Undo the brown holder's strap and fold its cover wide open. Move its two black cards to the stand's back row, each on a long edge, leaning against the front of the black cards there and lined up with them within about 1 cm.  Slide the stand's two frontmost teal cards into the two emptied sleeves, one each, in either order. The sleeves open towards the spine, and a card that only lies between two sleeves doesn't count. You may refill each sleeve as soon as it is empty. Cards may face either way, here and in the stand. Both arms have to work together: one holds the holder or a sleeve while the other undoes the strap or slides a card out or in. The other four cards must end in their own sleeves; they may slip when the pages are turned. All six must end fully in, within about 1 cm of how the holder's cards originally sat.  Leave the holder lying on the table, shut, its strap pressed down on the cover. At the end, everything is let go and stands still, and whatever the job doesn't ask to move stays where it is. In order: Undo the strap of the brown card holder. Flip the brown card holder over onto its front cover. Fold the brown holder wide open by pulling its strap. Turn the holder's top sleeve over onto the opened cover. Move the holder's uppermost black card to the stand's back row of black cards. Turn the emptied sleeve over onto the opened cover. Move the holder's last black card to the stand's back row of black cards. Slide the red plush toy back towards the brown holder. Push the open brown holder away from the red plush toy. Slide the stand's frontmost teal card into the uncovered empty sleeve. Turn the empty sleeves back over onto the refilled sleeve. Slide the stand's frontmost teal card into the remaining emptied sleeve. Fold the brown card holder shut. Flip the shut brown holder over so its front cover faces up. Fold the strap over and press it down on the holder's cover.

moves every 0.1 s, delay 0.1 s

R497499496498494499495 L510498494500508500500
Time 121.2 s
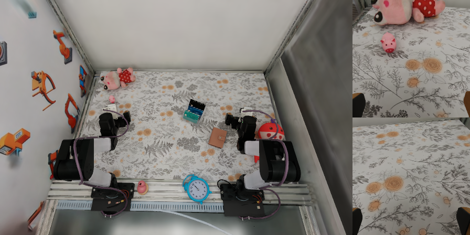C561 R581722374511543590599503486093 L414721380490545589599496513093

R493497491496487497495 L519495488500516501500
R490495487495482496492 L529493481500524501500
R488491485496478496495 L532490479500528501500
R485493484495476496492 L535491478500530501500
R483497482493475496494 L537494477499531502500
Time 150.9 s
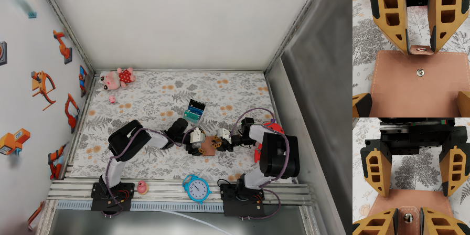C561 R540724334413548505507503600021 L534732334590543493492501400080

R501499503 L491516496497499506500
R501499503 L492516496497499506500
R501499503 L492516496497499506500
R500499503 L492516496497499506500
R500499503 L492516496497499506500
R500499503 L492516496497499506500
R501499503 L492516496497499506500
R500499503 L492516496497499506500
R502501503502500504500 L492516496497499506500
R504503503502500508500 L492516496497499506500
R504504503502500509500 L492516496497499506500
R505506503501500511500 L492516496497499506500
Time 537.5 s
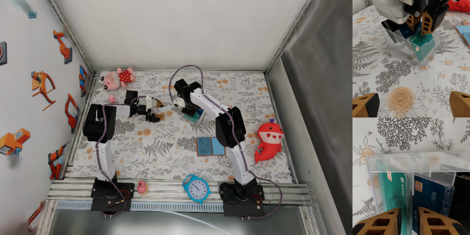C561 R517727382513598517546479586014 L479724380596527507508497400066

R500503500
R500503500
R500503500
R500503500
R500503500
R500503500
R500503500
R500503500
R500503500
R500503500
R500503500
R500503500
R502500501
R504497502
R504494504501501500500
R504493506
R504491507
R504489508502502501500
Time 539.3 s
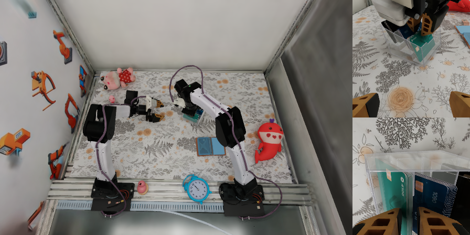C561 R517727381513598516546479586014 L479724380596527507508497400066

R504488508502502501495
R504487507502502501495
R504487506502501501495
R504488504501501500495
R504488504501501500495
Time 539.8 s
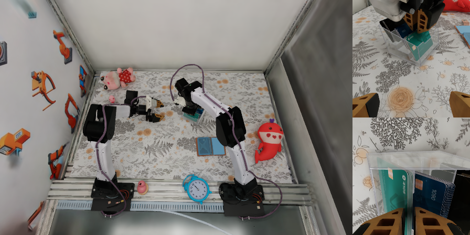C561 R518726383512598517547479586007 L479724380596527507508497400066

R503488504501501500495
R503490503501501500495
R503491503501501500495
R503492502501501500508
R503492502
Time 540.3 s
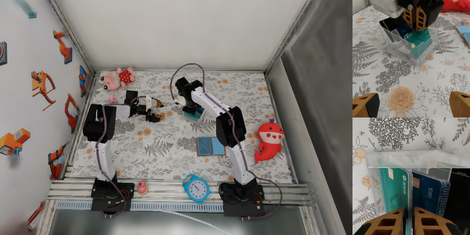C561 R518725383512598518547479586006 L479724380596527507508497400066

R503492502
R503492502
R503492502
R503492502
R502492502
R501493502
R500495501
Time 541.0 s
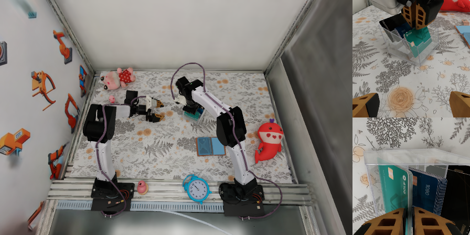C561 R518724384512598518548479585006 L479724380596527507508497400066

R500496501
R500496501
R500497501
hold
hold
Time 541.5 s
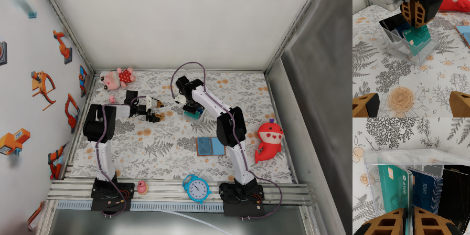C561 R518724384512598518548479585006 L479724380596527507508497400066

hold
R501502497499500499500
R501505495498499498500
R501507493498499498500
R501509493497499498500
R501510491497499498500
R500512489496499497500
R501513488496498497500
R501512489496499497500
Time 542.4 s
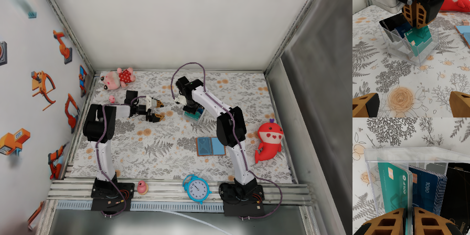C561 R519724383513598517548479585006 L479724380596527507508497400066

R502512490496499497500
R501509492497499498500
R500509493498499498500
R500509493497499498500
R500509493497499498500
R500508493498499498500
R500508493498499498500
R500509493498499498500
R500508493498499498500
R500508493498499498500
R500508494
R500508494
R500508494
R500508494
R500508494
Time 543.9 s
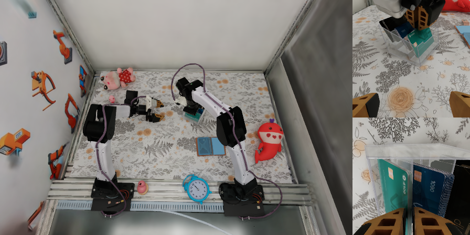C561 R520726382514598515547480586006 L479724380596527507508497400066

R499506495
R498505496
R498505496
R498505496
R498505496
R498504496
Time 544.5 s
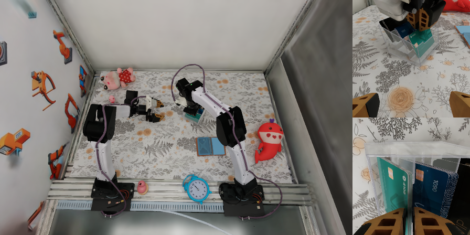C561 R520726382515598515547480586006 L479724380596527507508497400066

R498504496
hold
R498501499
R498501499
R498501499
R498501499
R498501499
R498501499
R498501499
hold
R498500498499499500500
R498499496
R497498494499498499500
R496498492499498498500
R496498492
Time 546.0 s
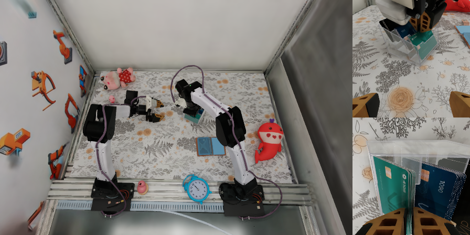C561 R520727381517597515546479586004 L479724380596527507508497400066

R497498493
R498498494
R499498494
R499498494
R500498494
R500498495
R500499494
R500498494
R500498494
R500498495
R500498495
R500498494
R499498492497499500500
R499498490496499499500
R498498488496498499500
R498498487495498498500
R499498487495498498500
